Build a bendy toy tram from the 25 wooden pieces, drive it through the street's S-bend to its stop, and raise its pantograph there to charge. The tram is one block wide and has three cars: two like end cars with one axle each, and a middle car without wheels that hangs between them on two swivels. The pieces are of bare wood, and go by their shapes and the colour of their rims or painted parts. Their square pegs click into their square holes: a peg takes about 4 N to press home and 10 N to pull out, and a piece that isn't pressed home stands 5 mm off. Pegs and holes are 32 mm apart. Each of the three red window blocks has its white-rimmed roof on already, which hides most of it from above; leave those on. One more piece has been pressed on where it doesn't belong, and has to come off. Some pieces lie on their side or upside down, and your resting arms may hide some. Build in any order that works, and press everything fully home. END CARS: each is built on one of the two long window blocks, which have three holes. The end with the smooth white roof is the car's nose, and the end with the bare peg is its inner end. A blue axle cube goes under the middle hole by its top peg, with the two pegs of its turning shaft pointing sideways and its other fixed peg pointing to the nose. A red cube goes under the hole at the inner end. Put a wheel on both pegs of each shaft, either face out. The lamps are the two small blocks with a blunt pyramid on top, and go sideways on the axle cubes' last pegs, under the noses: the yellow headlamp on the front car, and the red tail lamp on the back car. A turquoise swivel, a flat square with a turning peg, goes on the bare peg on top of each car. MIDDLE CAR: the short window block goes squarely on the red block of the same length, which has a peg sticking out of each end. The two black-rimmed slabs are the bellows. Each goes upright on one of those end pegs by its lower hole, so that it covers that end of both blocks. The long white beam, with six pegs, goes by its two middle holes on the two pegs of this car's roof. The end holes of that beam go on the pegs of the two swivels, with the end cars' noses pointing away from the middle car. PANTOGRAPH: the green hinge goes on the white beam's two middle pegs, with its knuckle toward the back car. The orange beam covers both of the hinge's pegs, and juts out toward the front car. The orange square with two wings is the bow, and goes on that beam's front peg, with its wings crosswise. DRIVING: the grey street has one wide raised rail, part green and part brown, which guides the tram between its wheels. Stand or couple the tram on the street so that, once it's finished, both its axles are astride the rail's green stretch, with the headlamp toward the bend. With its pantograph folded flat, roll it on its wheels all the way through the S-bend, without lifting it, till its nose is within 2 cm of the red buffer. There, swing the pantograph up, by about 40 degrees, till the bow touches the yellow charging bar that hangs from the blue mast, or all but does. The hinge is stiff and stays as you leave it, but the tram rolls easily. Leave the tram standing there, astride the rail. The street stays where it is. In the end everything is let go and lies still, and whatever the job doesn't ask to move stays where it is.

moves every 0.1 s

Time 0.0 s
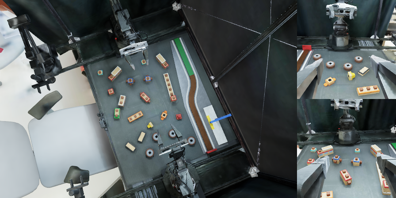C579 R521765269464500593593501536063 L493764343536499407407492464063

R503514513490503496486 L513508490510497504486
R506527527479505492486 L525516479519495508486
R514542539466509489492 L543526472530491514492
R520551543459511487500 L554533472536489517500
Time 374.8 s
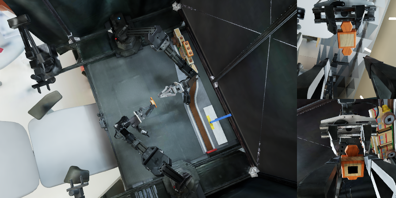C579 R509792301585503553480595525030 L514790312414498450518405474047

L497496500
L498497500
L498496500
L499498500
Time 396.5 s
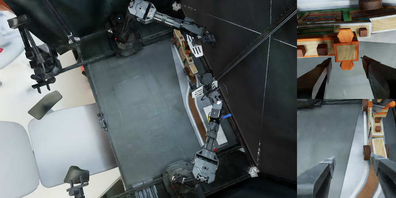C579 R560785336459555573590510543046 L559798379492600500531502405040

R444539452472495501500 L501474510497489499500
R451539445472498498500 L499478521495477500500
R456539441471500497500 L497478529494468500500
R464540435471502493500 L495483529494469500509
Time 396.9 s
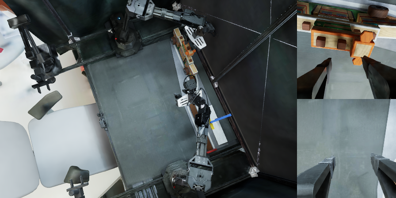C579 R543797317459576550590524537046 L559793387492599493556499417042

R470540432471503490500 L494489524495474501509
R480538428472507486500 L493493516495480501505
R488537425473509482500 L494494512496483501500
R502533423477512476500 L492495521494476502500
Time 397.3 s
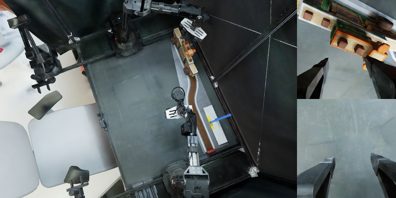C579 R535807292477594525596518519046 L557792394491599486576498435048

R512530422481514472500 L490497530492468503500
R526523428489517467500 L485502547489457505500
R536517434496518463500 L481507557486450506500
R544505449508518462500 L478513562483451505500
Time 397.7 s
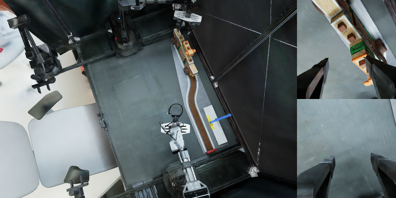C579 R542812268519597516598482492046 L552795411496595470598499482048

R548496462517516462500 L477517561482455503500
R545484480529513467500 L479518549484462501500
R541477492537509471500 L481517539486468500500
R528472502541503479500 L489516520489478499500
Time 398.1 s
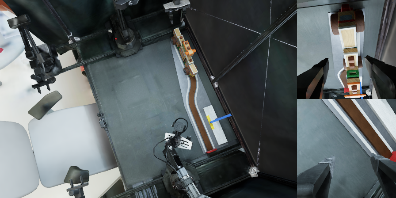C579 R556804261555573542583460461046 L545802429511589455596502527048

R518469508542499484500 L496515509492485498500
R508474510534496490500 L503517496495494497500
R502479509527494493500 L507518489497499497500
R501490505514495494500 L506513490
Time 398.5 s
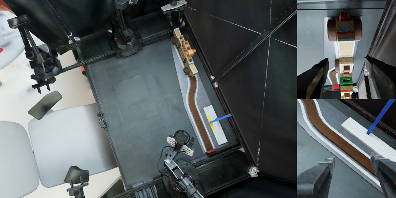C579 R558795263558546568581474448046 L546808430518586452593500536048

R501498503505497495500 L504506492
R501502502500498495500 L502502493
R502504501499499495500 L501502494
R502505500499499496500 L501501494
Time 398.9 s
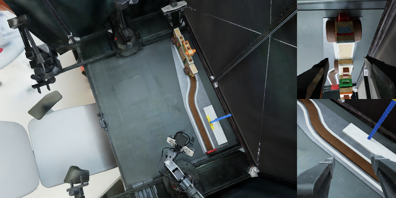C579 R558794263557542570582475449046 L546809429518586452593500536048

R501504501499499496500 L501501494
R501504501499499496500 L501501496
R500502500 L501501498
hold
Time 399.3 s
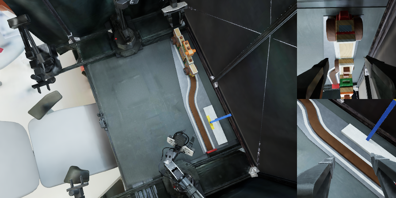C579 R558795264558541570581472449046 L546809428518585451594501535048

hold
hold
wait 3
L502508496501501500500
L505516491501502500500
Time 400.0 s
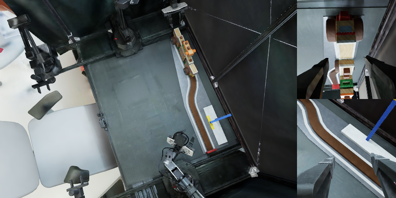C579 R558795264558541570581471449046 L547811427517585451594501534048

L506522487
L506524486
L506525486
L506525487
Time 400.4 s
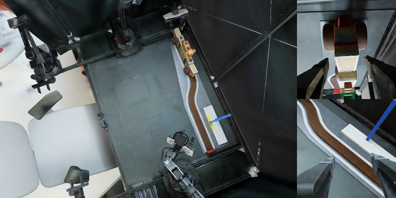C579 R558795264558541570581471450046 L549819422516586451594501533048

L505522489
L504519491
L502511495
L501504498
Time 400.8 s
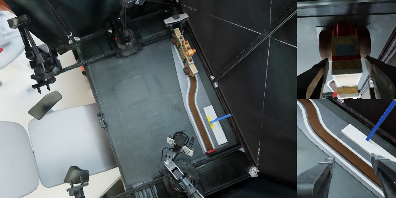C579 R558795264558541570581471450046 L550825420517586451594501533048

L499501499
hold
L500500500500500500460
L500499500500500500460
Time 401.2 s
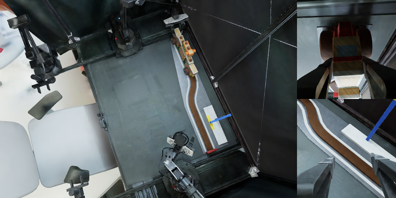C579 R558795264558541570581471450046 L550825419516586451594501533033

L500500500500500500465
L500500501501500500470
L501499501501500499470
L500499500500500500470
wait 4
L504499492
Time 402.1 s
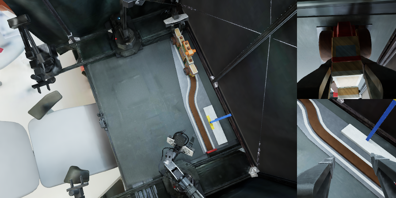C579 R558795264558541570581471450046 L550825419516586451594501533031

L507500484
L510500474
L513500469
L513500468
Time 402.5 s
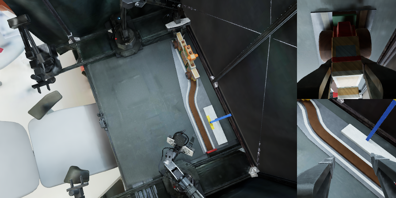C579 R558795264558541570581471450046 L553825411516586451594501533031

L513500467
L513501468
L514501467
L514501467
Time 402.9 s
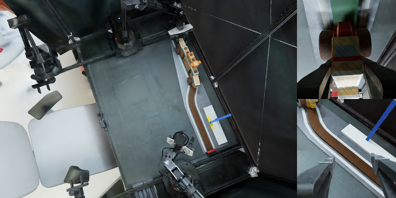C579 R558795264558541570581471450046 L557825400517586452594500533031

L514501466
L514501466
L514501467
L514501466
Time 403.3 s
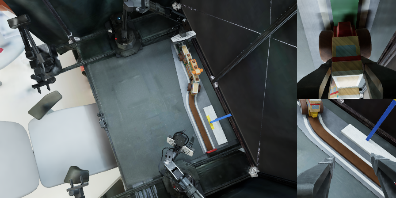C579 R558795264558541570581471450046 L561825389517586452594500533031

L514500466
L514501467
L514500467
L514501466
